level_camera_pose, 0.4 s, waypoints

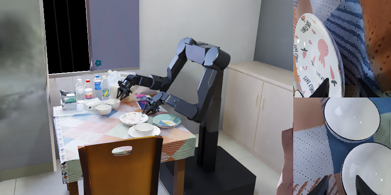R -200 696 1897, -53 73 -44, -75 -17 64, 33. L -13 762 1757, -73 63 -27, 50 76 41, 33. Camera 796, 0 34 94, 100 0 0
R450674724447573456425483564033 L497690689427563473550576541033

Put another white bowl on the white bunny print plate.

R448682724446573457425483564033 L504684689427563473550576541034
